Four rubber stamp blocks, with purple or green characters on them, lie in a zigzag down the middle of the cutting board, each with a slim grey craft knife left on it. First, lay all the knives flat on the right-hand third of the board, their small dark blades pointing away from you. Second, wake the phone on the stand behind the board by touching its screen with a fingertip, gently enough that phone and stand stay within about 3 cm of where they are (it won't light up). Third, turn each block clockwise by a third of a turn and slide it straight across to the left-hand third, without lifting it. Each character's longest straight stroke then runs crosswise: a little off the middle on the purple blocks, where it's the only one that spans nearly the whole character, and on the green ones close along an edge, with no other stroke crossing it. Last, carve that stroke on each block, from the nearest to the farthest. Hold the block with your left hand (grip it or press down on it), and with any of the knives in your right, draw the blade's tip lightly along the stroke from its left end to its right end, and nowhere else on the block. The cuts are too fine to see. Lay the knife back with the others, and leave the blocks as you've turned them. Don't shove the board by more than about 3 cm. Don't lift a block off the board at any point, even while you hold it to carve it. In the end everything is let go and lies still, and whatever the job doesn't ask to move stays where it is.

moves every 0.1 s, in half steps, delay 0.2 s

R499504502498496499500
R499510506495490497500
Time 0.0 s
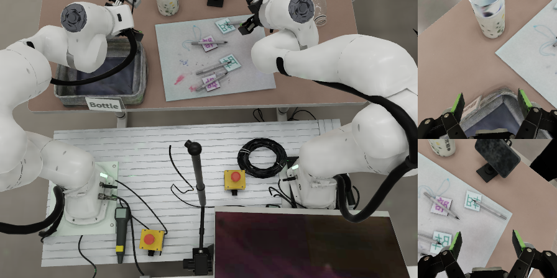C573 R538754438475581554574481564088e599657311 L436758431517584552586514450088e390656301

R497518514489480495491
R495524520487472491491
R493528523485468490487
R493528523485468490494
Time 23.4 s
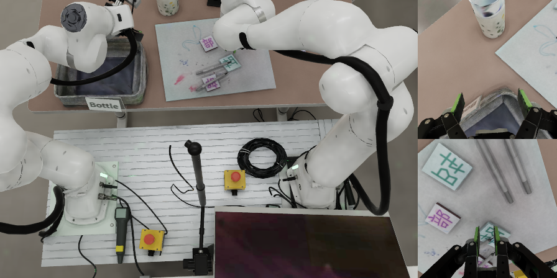C573 R521778420500600499593500464027e585659336 L436758431517584552586514450088e390656301

R476500459501520498500
R475498461502522501500
R477500460502536501500
R477500460500522500500
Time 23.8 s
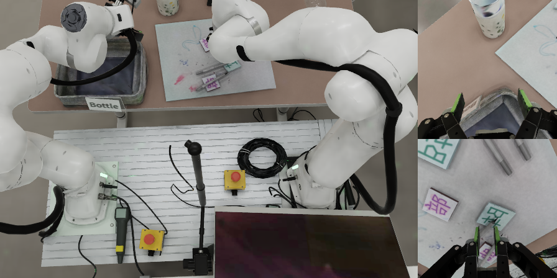C573 R516778412500600500585500448027e586658332 L436758431517584552586514450088e390656301

R476498459501520498500
R482498469500528500500
R477500460500522500500
R481498466502518501500
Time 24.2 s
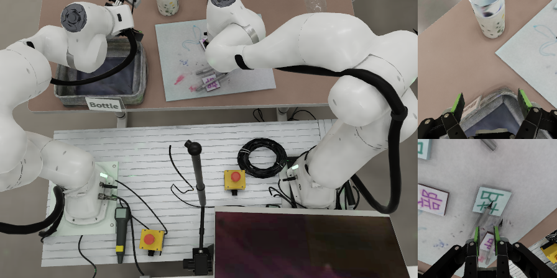C573 R511778403500600499571499430027e587658330 L436758431517584552586514450088e390656301

R487500476500518500500
R486498478501514498500
R488498479501512498500
R492498485500510500500
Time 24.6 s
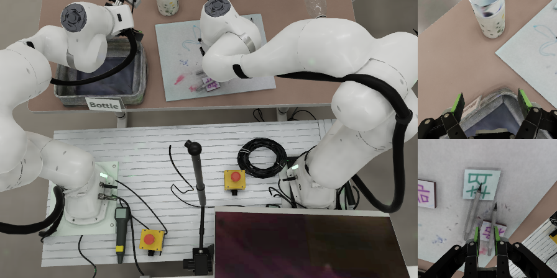C573 R507779398500600500563500422027e588658329 L436758431517584552586514450088e390656301

R496498489500506500500
R495498488500506500500
R494498486500508500500
R492498485500508500500
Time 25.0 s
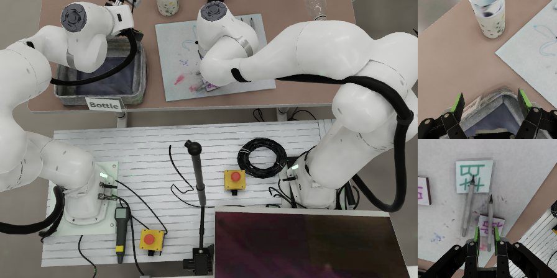C573 R505779395500600500558500418027e587658328 L436758431517584552586514450088e390656301

R495498488500508500500
R498498495
hold
hold
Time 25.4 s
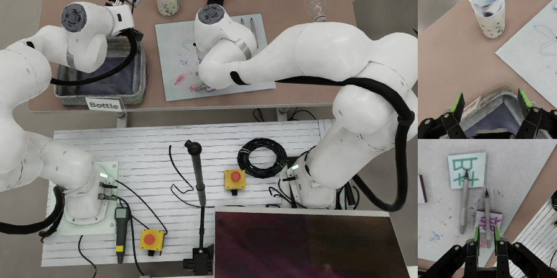C573 R504779393500600499553499415027e587658328 L436758431517584552586514450088e390656301

hold
R501506498
R497514496
R496514498
R496512500
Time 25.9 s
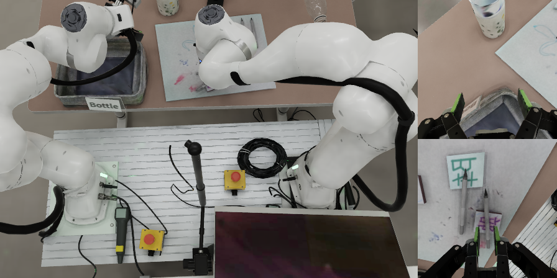C573 R504779392500600499553499415027e587658328 L436758431517584552586514450088e390656301

R498512499
R498516499
R497518501
R497512501
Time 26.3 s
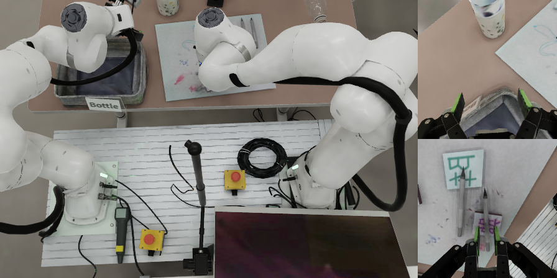C573 R504782392500600499553499415027e586658328 L436758431517584552586514450088e390656301

R497508501
R498504499502500501473
R497504501502500501473
R498502499500500500476
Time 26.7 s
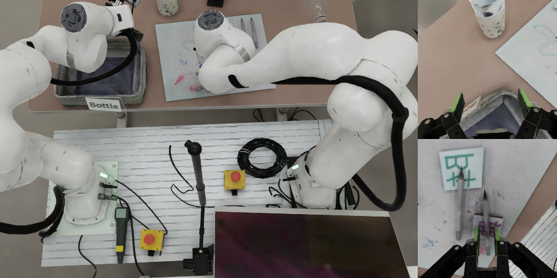C573 R504784392500600500553500415025e585658329 L436758431517584552586514450088e390656301

R499500502501500498486
R499500502501500498492
R499500502500500500492
R500500500500500500492
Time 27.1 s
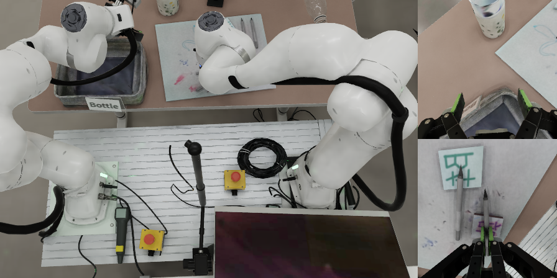C573 R504784392500600500553500415008e585658329 L436758431517584552586514450088e390656301

hold
hold
hold
hold
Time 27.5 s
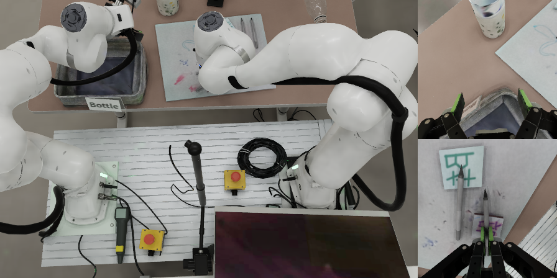C573 R504784392500600500553500415008e585658329 L436758431517584552586514450088e390656301

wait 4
R502490501
R502482501500498500492
R520474505500488500492
R534472508500478500492
R551480514500470500492
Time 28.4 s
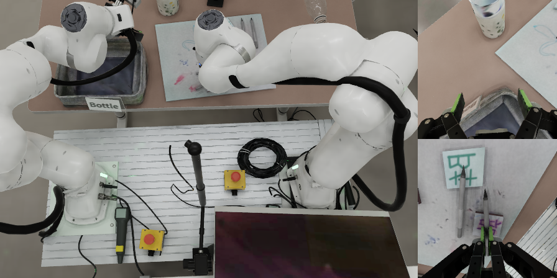C573 R504782392500600500555500417008e586658328 L436758431517584552586514450088e390656301

R556488514498464499492
R557498515498462499492
R557498515500462500492
R556500512499462502492
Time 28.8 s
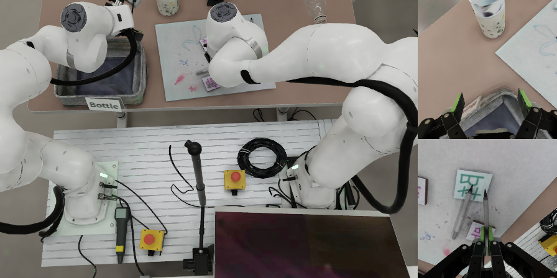C573 R514778395501600500573500432008e593657325 L436758431517584552586514450088e390656301

R556500512499462502492
R556502517500464500492
R555500516500464500492
R556500514499462502492
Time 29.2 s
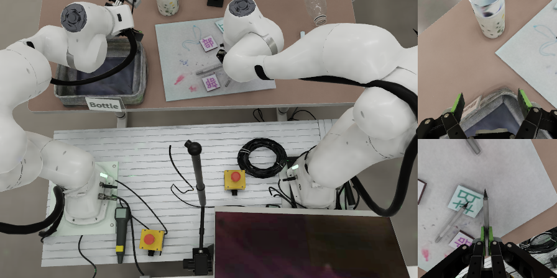C573 R527778399501600500591499459008e599657322 L436758431517584552586514450088e390656301

R557500515499462502492
R558502513500462500492
R555502511500462500492
R532502507499480502492
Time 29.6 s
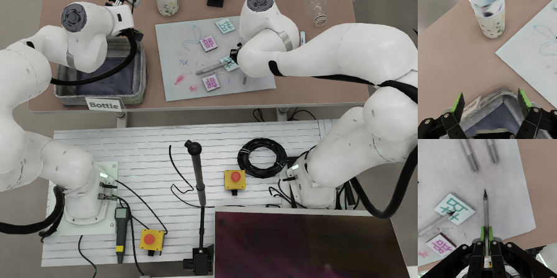C573 R537778402500600500599500483008e604657320 L436758431517584552586514450088e390656301

R528508507499484502492
R526514506500478500492
R531516509500480500492
R523516507500486500492
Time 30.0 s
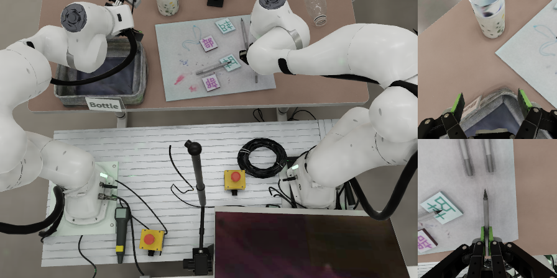C573 R546779404500600500600500504008e607657319 L436758431517584552586514450088e390656301

R513514502500492500492
R508516502500494500492
R509516504499494502492
R507510504
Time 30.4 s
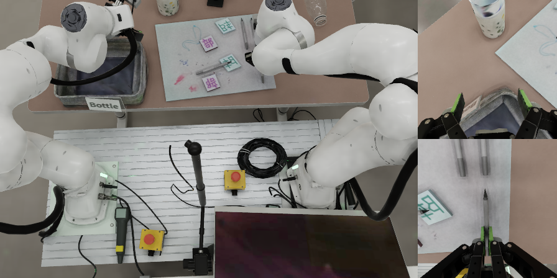C573 R549782405501600500599499511008e608657320 L436758431517584552586514450088e390656301

R502510501
R496512498
R496514498
R498510499
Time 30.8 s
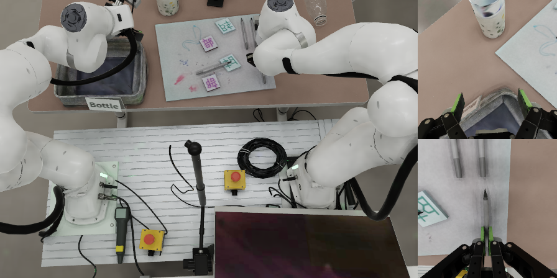C573 R550784405500600500599500512008e607657321 L436758431517584552586514450088e390656301

R498506499
R498504499500498500514
R498504499500498500514
R498502499500500500513
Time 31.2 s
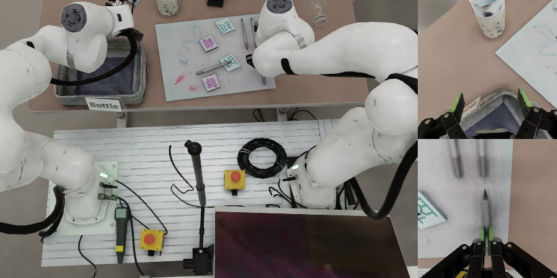C573 R550785405500600500599500513008e606657322 L436758431517584552586514450088e390656301

R500502500502500501505
hold
hold
hold
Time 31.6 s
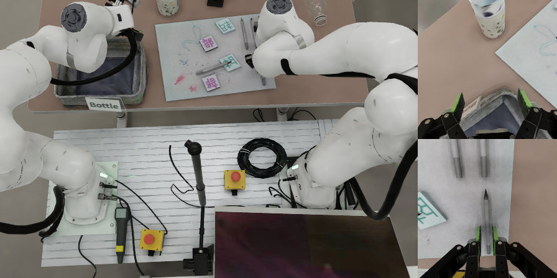C573 R550785405500600500599500513022e606657322 L436758431517584552586514450088e390656301

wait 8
R498490499
R497478501
R475466501498512499500
R454462502498524499500
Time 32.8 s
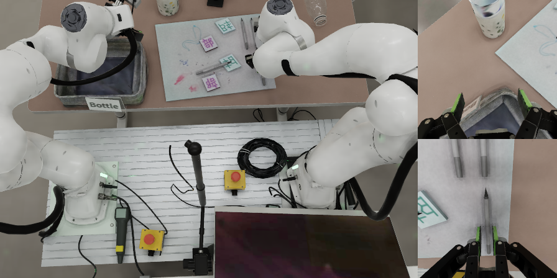C573 R549784405500600501599500513022e606657321 L436758431517584552586514450088e390656301

R430478501498524499500
R428494502498524499500
R427502504498524499500
R452498503499514502500
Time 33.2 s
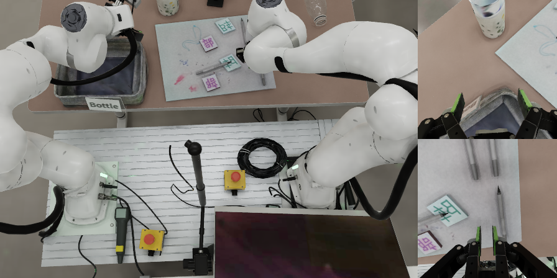C573 R540778405500600501600500497022e604657321 L436758431517584552586514450088e390656301

R453498501499514502500
R445502502499520502500
R420504503500522500500
R443508503498516499500
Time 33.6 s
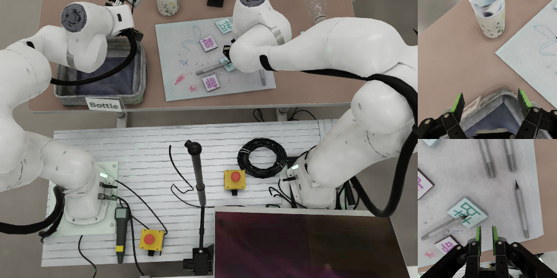C573 R529778406500600501599501483022e597657325 L436758431517584552586514450088e390656301

R455504505498514499500
R458500504500516500500
R449502499500514500500
R460506500498512499500
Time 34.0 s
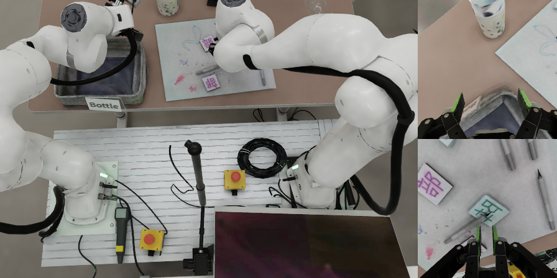C573 R516778406500600501595500469022e589658330 L436758431517584552586514450088e390656301

R471502504497510501500
R477500502497508501500
R479502497500510500500
R483504498500514500500
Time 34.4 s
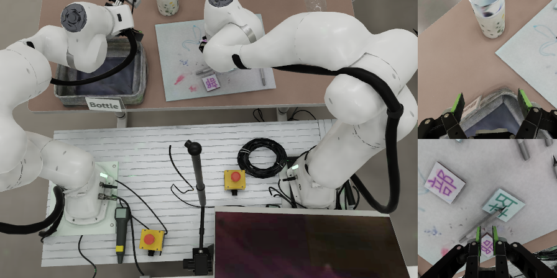C573 R510779407500600500593500462022e585658332 L436758431517584552586514450088e390656301

R482502500500514500500
R483502503498512499500
R481502502498512499500
R482502500500510500500
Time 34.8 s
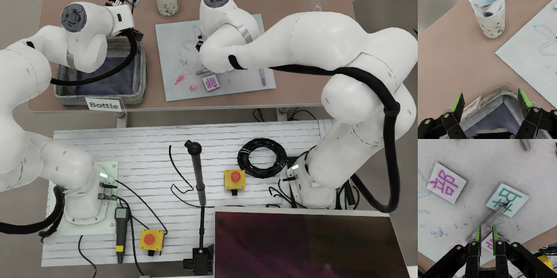C573 R507779406500600501588500453022e584659333 L436758431517584552586514450088e390656301

R489502499500532500500
R496502500500554500500
R498502499500568500500
R497502501500578500500
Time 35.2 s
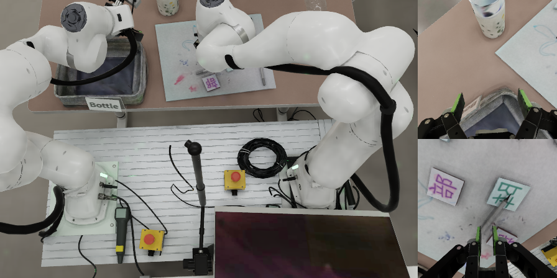C573 R505779407500600500577500436022e582659333 L436758431517584552586514450088e390656301

R498502499500562500500
R498502499500542500500
R497502501500520500500
hold
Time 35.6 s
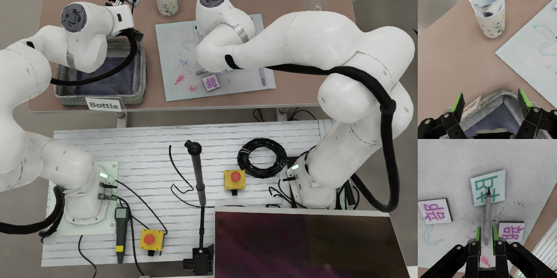C573 R505779407500600500537500407022e582659333 L436758431517584552586514450088e390656301

hold
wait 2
R499510502
R499518502
R500516500
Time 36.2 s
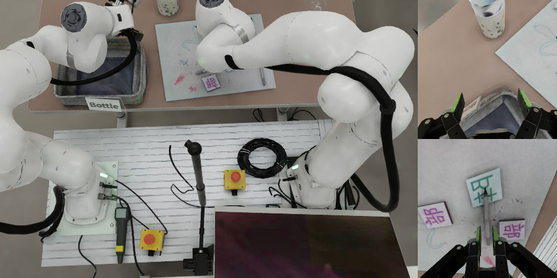C573 R505780407500600500532500405022e582659334 L436758431517584552586514450088e390656301

R499512497
R501510498
R500516500
R500518500
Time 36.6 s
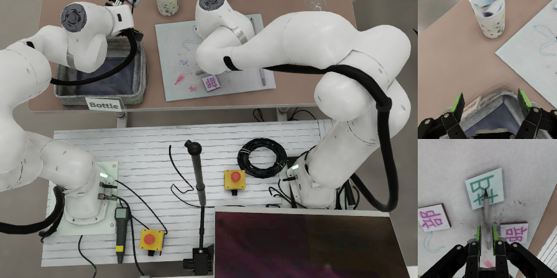C573 R505782407501600500532500405022e580660335 L436758431517584552586514450088e390656301

R498512499
R499506497
R499506497
R498506499499500502478
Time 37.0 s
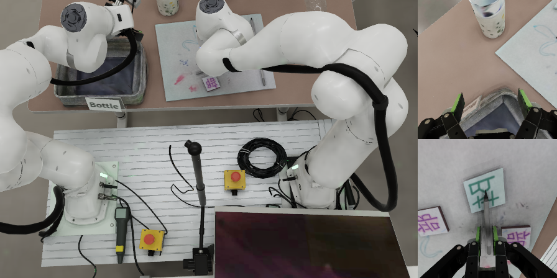C573 R505785407501600500532500405022e579660336 L436758431517584552586514450088e390656301

R498504499499500502478
R500500500500500500481
R499500497500500500491
R501500498500500500492
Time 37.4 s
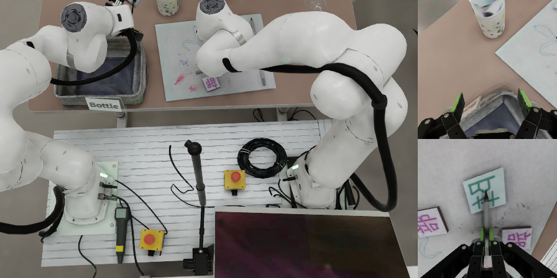C573 R505786407500600500532500405009e579660336 L436758431517584552586514450088e390656301

R501500498500502500492
R501500498500502500492
hold
hold
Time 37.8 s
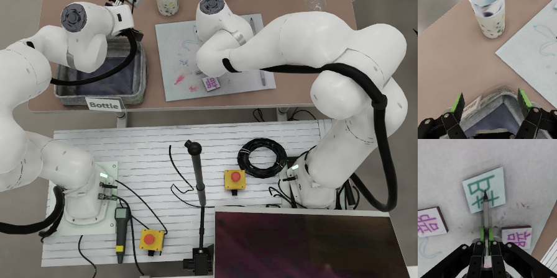C573 R505786407500600500532500405008e579660336 L436758431517584552586514450088e390656301

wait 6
R500490500
R502482501500498500492
R511472501498488499492
R520468501498480499492
R529472501499472502492
